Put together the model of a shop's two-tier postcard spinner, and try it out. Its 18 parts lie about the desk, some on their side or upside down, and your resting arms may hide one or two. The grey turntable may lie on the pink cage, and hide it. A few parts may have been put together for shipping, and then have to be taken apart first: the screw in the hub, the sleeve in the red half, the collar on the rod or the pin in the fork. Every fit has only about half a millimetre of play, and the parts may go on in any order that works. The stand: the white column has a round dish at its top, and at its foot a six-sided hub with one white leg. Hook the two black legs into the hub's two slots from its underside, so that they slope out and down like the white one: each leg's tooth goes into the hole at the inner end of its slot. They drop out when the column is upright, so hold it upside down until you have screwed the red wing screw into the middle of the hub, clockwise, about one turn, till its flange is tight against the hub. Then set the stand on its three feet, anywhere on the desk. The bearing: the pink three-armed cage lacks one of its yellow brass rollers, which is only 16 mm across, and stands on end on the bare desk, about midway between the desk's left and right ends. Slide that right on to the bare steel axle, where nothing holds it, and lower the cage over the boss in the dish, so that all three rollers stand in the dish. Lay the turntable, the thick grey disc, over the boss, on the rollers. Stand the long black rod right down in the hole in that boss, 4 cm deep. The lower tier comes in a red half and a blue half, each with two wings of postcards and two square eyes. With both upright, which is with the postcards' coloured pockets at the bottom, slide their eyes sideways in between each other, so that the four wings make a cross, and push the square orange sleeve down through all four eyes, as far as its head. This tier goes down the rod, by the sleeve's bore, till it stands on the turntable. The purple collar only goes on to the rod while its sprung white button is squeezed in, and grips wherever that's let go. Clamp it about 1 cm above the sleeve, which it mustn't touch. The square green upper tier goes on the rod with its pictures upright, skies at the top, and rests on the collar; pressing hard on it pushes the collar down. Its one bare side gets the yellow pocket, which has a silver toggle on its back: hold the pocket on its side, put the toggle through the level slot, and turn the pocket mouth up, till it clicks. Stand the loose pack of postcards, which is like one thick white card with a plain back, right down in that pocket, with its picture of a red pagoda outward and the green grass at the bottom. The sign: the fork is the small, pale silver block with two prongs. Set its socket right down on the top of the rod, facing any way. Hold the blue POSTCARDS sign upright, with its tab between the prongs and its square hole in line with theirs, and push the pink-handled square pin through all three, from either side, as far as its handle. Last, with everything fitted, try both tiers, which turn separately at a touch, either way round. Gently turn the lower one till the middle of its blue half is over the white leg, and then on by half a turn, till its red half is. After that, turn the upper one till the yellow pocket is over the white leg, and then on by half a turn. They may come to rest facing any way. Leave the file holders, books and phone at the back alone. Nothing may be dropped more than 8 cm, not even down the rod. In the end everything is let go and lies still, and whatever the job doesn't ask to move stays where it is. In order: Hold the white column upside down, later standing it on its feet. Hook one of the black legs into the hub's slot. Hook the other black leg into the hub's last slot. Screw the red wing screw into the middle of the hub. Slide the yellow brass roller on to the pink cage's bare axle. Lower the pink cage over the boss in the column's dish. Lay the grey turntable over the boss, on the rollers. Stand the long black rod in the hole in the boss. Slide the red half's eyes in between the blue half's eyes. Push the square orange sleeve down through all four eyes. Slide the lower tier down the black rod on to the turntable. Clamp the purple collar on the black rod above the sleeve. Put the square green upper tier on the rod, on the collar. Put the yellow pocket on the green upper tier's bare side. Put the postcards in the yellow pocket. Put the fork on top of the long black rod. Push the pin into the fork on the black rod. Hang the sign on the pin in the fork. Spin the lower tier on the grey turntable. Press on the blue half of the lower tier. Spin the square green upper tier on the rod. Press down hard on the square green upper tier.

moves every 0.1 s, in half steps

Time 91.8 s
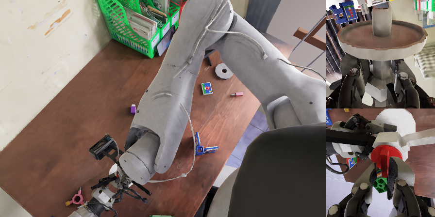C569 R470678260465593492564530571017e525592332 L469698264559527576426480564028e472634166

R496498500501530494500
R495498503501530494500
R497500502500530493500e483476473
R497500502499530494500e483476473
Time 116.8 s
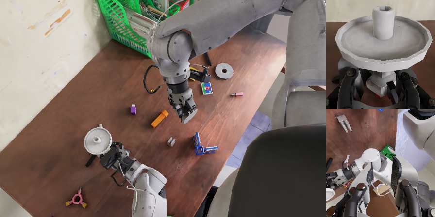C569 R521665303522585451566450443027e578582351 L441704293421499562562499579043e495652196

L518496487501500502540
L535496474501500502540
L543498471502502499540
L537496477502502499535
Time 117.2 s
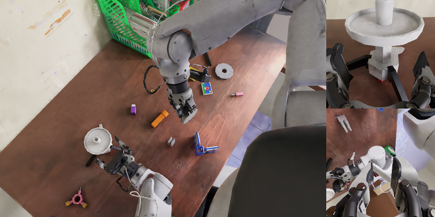C569 R521665303522585451566450443027e578582351 L447705288421499561561500579102e494653191

L531494481503502501519
L519494493503502501507
L515494493
L515492493
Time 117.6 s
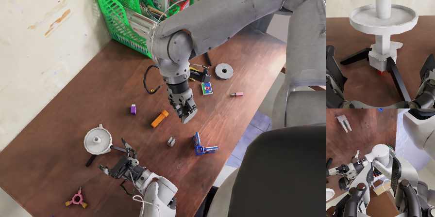C569 R521665303522585451566450443027e578582351 L451705285421499562562499579115e493654187

L515492491
L515492493
L513492494
L513494494
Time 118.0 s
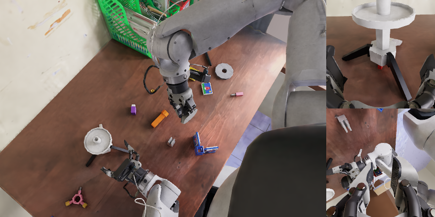C569 R521665303522585451566450443027e578582351 L453705283421500562562499579115e493655185

L513494494
L510492496
L506492501
L502492503
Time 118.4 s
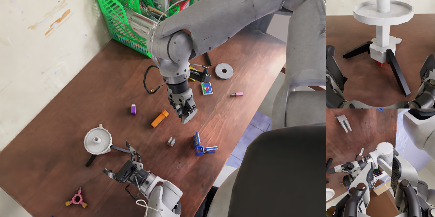C569 R521665303522585451566450443027e578582351 L455705282421500562562499579115e493655184

L500492504
L500490504
L502490503
L502492503
L499496503
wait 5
L498492504e496496500
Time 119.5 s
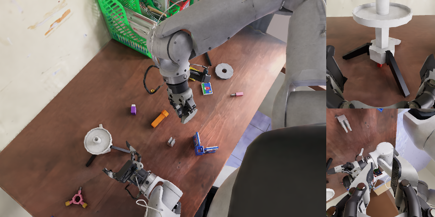C569 R521665303522585451566450443027e578582351 L455704283421499562562499578115e492654184

L492478510502504499500e477482500
L487462513500508496500e452462499
L480448510497512495500e431440495
L479444504494514494500e421422494
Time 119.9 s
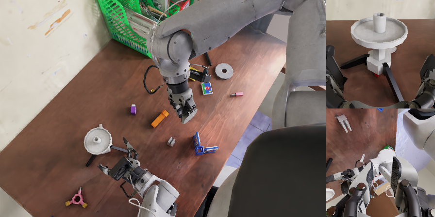C569 R521665303522585451566450443027e578582351 L453697285425502566566496575115e483646184

L478448490489512493500e422406492
L482456474483512492500e424396488
L483462457479508492500e434390484
L482474443476504491500e447394483
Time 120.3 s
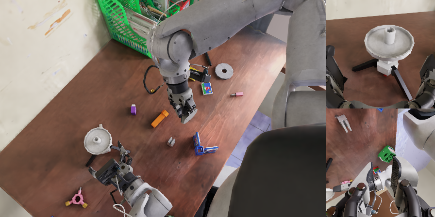C569 R521665303522585451566450443027e578582351 L449689279430516570571500571115e470627182

L482480441477502493500e461406482
L484486444481500495500e473424483
L489492460486498497500e485452488
L496498482493500500500e494480494
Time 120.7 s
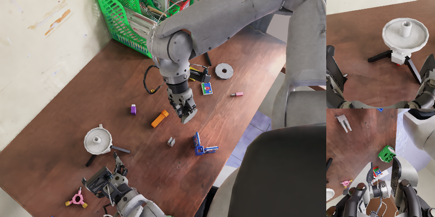C569 R521665303522585451566450443027e578582351 L447686271431525568571505570115e465614180

L499502494
L497504495
L498502497
L498502497
L498502497
hold
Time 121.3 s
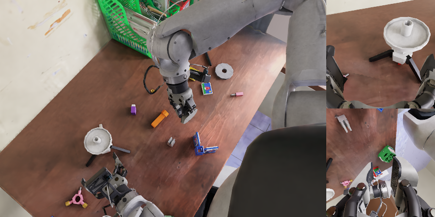C569 R521665303522585451566450443027e578582351 L447686270431526568571506570115e464613179

hold
hold
L497504499499500498500e500500500
L491512496497500495500e499494498
L477522493496502490500e496486498
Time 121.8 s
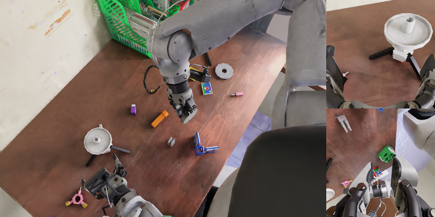C569 R521665303522585451566450443027e578582351 L446689270433529568572504570115e464612179

L465532489494504487500e496478498
L455540483489506486500e495472496
L451542481485508483500e494466494
L447542474483510480500e494462494
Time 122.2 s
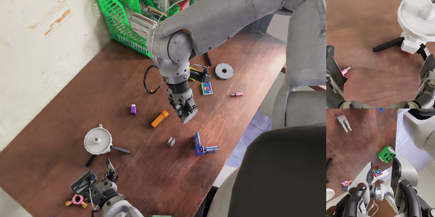C569 R521665303522585451566450443027e578582351 L438698267442544568576500565115e463606178

L448540469480514479500e496458493
L447538460477516481500e496456493
L448532450472516482500e498458492
L453526439469518484500e499456491
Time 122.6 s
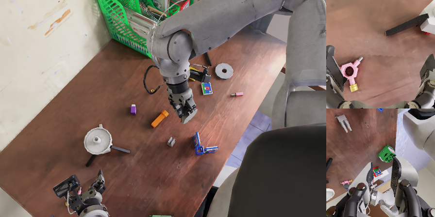C569 R521665303522585451566450443027e578582351 L430707258459565564583498555115e463598177

L454516432469518484500e501458490
L458510425467518485500e501460490
L460502424469516488500e502464492
L467498427471514492500e503468493
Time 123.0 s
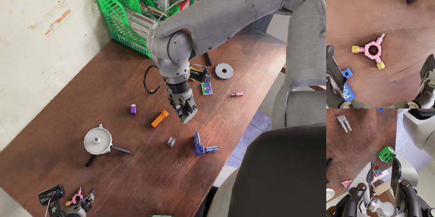C569 R521665303522585451566450443027e578582351 L424709243475582552590499544115e463590175

L473494432475512494500e503474493
L479492447481508495500e501480494
L486494469489504497500e501488497
L494496490e500496500
